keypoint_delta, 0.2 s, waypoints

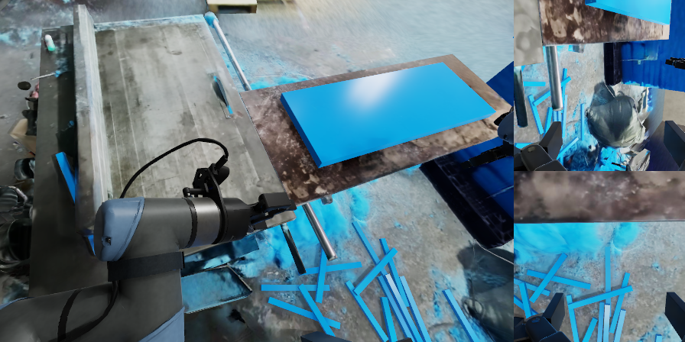R 761 569 396, -6 99 16, 93 0 36, 87. L 100 470 163, 79 54 27, 51 -84 18, 88. Camera 713, 10 87 49, 99 -11 0

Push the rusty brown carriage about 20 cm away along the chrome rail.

done
